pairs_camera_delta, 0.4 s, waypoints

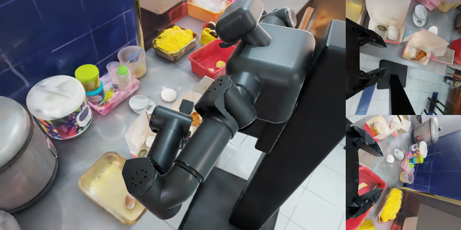R 234 -394 1385, -83 29 48, 9 -79 61, 103. L 40 122 1125, 12 32 94, 93 29 -22, 71. Camera 1132, 0 -63 -78

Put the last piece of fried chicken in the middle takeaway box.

L: position x=-100 y=+92 z=+15 rotation rx=-16.2 ry=+1.5 rz=+7.6 grip=-1
